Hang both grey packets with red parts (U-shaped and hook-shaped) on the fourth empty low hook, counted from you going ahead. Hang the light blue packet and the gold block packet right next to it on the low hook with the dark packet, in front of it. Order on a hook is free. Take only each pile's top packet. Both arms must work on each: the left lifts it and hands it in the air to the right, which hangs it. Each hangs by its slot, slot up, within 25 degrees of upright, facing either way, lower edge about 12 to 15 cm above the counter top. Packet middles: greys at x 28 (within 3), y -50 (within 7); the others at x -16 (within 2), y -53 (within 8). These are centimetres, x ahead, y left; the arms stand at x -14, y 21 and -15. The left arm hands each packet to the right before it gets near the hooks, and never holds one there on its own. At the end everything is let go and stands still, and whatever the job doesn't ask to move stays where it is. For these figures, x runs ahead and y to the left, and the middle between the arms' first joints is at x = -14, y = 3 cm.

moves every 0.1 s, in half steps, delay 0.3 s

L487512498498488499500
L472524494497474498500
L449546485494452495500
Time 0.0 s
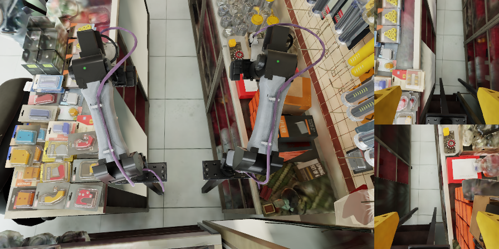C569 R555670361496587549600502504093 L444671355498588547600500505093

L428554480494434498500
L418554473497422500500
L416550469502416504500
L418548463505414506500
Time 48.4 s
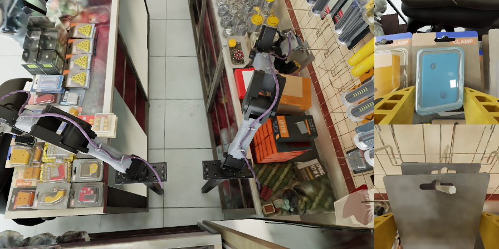C569 R619700401595529513513501401090 L340734322452588500506503600053

R472488497500496500500 L582396626527528500490
R457484498500492500500 L593422647535534496490
R448480494500494500500 L602426653540536497490
R434478492499496502500 L608422650542536496490
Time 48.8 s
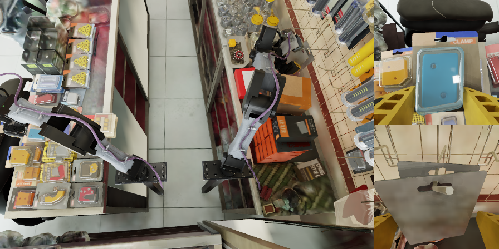C569 R619701401595528511511500401092 L344715333449586511515497599053

R416462486500496503500 L620422644544536495490
R402444481502496504500 L624420639545538493490
R388418481504488508500 L631418632546538491490
R380398482506478512500 L635414628547538490490
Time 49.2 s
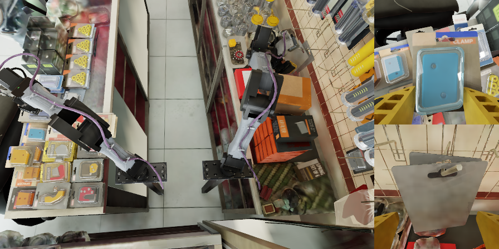C569 R613702402595529512514497401092 L360712357459585533535481592053

R383408484505468521500 L643410619548540488490
R389428489503460530500 L651406612547542487490
R395464505502450538500 L659404598546542484490
R394492520500442544500 L665402590545544483490
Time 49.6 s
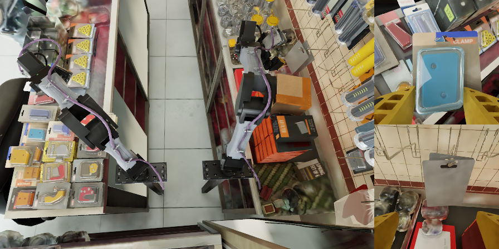C569 R598694402593531520521498402092 L378709375473582551550466580053

R389504531502434548500 L672400576544546480490
R382510533500428547500 L677400567542546479490
R373506529501422546500 L681398550539548477490
R363498529505418544500 L685398538539550474490
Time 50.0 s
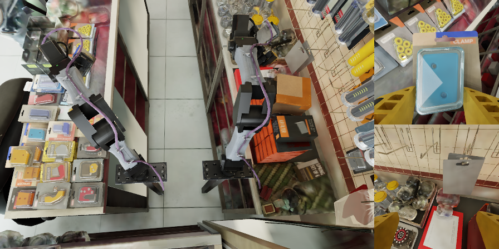C569 R583688406579545542543508410092 L405703392498573568563448558053

R354484527512416541500 L687396522537550473490
R349470524516414539500 L689396509536552471490
R345460516520414537500 L689396492534554470490
R343450509523414536500 L688394479532556469490
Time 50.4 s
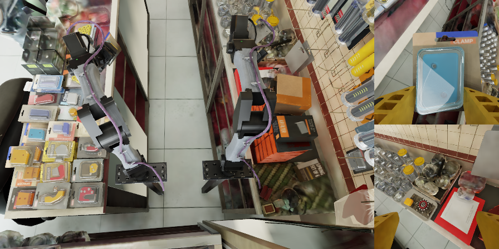C569 R569691410551559562567518428092 L432696399524563573567434534053

R347446503528420540500 L687396460529558467490
R352442499531428545500 L685396449526558467490
R363442494534438555500 L681396431525560466490
R371440493536446563500 L674396417523562465490
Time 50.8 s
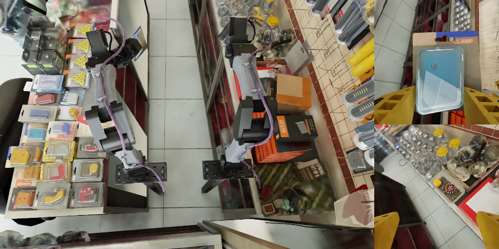C569 R551688413517561578582535455092 L461690399552552568563423510053

R379436486533450574500 L642404417520554470490
R384428480534452579500 L611412425517546473490
R390418467530452581500 L563428447514530481490
R393412457529450583500 L534440463512518487490
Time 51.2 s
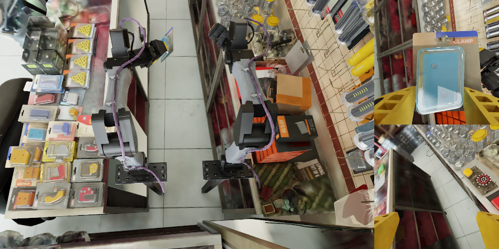C569 R537687413486553584578558476092 L488682390576539551551415489053

R401406443526446580500 L517448473511510491490
R406406429522442578500 L513450475510506493490
R411410411517436572500 L512452477510506493490
R415412396514430569500 L512452477510506493490
